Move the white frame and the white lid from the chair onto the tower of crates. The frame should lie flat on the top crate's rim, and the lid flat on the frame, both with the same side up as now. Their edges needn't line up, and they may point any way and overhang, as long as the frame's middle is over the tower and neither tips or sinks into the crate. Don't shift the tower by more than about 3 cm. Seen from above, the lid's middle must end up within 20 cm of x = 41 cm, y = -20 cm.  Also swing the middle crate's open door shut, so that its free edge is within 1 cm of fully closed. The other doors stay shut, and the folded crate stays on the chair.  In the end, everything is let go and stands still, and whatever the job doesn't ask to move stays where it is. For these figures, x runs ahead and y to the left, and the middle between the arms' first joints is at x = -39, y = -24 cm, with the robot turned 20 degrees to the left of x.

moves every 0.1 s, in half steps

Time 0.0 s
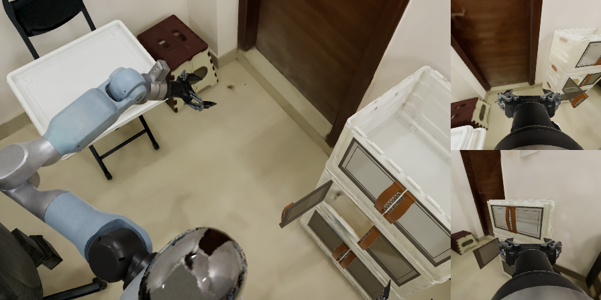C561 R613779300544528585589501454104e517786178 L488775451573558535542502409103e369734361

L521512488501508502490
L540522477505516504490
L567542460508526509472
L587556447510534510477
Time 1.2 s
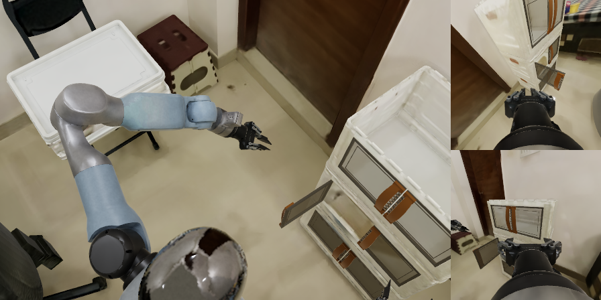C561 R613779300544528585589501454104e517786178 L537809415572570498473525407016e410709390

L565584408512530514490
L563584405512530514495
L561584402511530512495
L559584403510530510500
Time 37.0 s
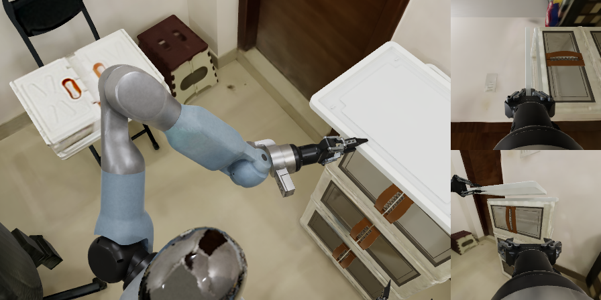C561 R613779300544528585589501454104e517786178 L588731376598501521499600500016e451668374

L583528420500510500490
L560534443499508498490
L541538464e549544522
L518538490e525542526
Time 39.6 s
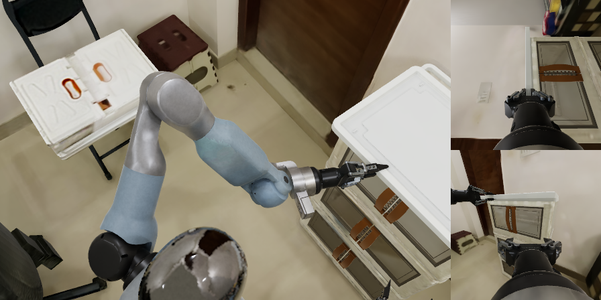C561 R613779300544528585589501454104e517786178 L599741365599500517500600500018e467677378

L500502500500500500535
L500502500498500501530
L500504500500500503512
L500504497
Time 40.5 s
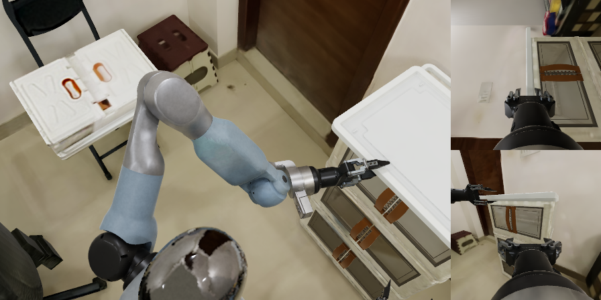C561 R613779300544528585589501454104e517786178 L597740365599500517500600500050e464676378

L440508488
L425508484
L423510483
L425508484
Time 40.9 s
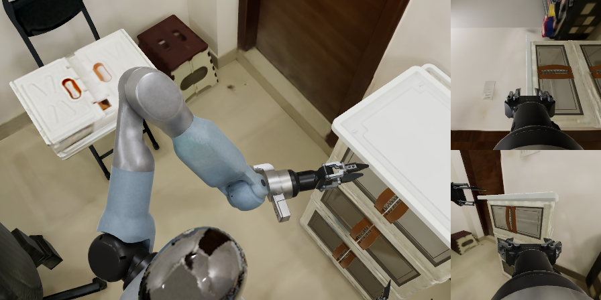C561 R613779300544528585589501454104e517786178 L583740363599500517500600500050e455674379

L442508487
L458508488
L478506493e499488491
L492506496e508490490
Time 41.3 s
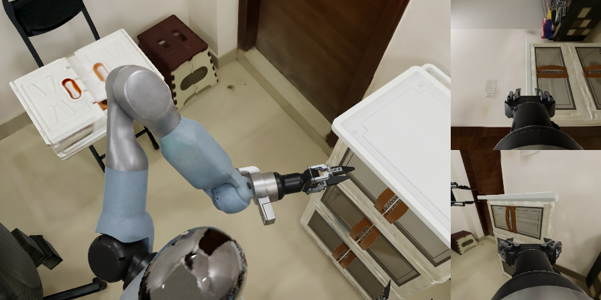C561 R613779300544528585589501454104e517786178 L576740362599500517500600499050e450672378

L498506497
L499506498
L499506498
L499506498
L499506498
L499506498
L500504497
hold
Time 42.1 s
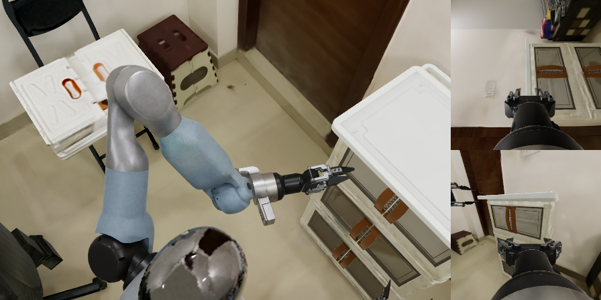C561 R613779300544528585589501454104e517786178 L576741361599501517499600500050e451671378

hold
hold
hold
hold
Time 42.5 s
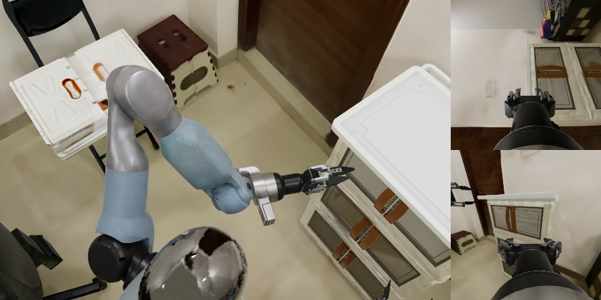C561 R613779300544528585589501454104e517786178 L576741361599501517499600500050e451671378

hold
hold
hold
hold
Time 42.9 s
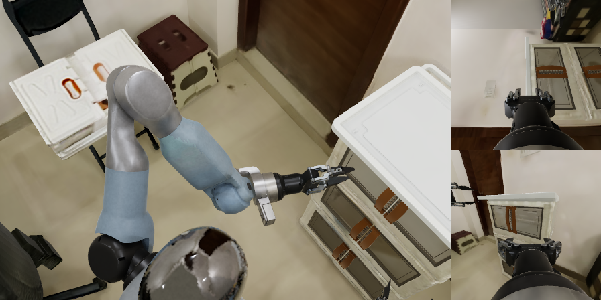C561 R613779300544528585589501454104e517786178 L576741361599501517499600500050e451671378

hold
hold
hold
hold
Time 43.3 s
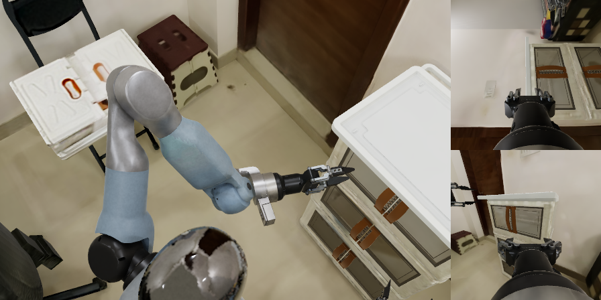C561 R613779300544528585589501454104e517786178 L576741361599501517499600500050e451671378

done
